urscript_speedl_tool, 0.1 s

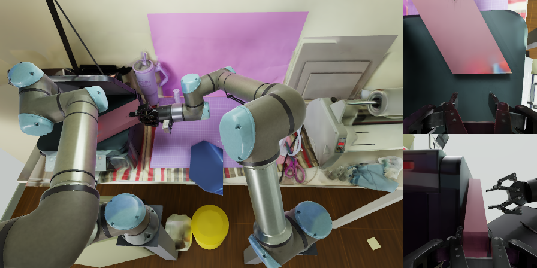R -298 760 597, -99 12 -1, -12 -99 0, 38. L -489 717 543, 0 98 21, 2 21 -98, 53. Camera 974, -1 83 56, 100 2 0

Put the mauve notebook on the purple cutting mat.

speedl(in_tool([-0.004, 0.069, -0.001, -0.13, 0.00, -0.02]), a=5) # right
rq_move(254) # right
speedl(in_tool([0.000, 0.000, 0.000, 0.00, 0.00, 0.00]), a=5) # left
rq_move(103) # left
